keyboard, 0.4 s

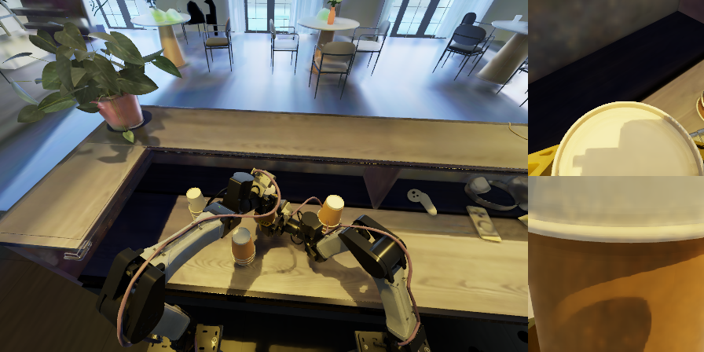R 15 710 468, -85 2 53, 53 1 85, 81. L 17 592 477, 55 46 69, 78 1 -63, 60. Camera 811, 0 73 69, 100 -1 0

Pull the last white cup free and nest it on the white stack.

R> r6 x3 L> r7 q2 x4
